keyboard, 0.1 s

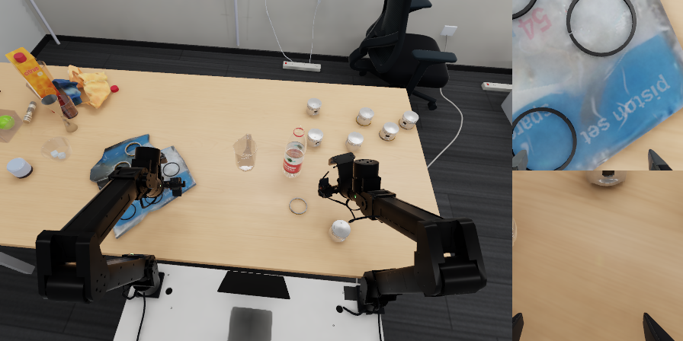R 254 815 491, -22 67 71, 96 0 29, 72. L -289 811 446, -4 90 42, 100 0 9, 72. Camera 867, 1 84 54, 100 -1 0

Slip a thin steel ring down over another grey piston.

R> a10 f2 s9 q2 L> a9 w1 q2
